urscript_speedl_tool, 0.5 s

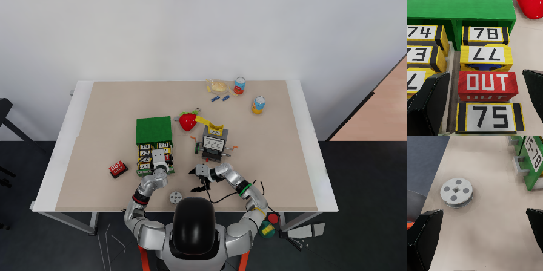R -31 1031 370, -86 49 -13, -12 6 99, 79. L -168 1013 482, -9 54 84, 99 -5 14, 67. Camera 1107, 2 86 51, 100 -2 0

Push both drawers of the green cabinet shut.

speedl(in_tool([0.000, 0.000, 0.000, 0.00, 0.00, 0.00]), a=5) # right
rq_move(13) # right
speedl(in_tool([-0.060, -0.052, -0.077, 0.03, 0.23, 0.11]), a=5) # left
rq_move(87) # left
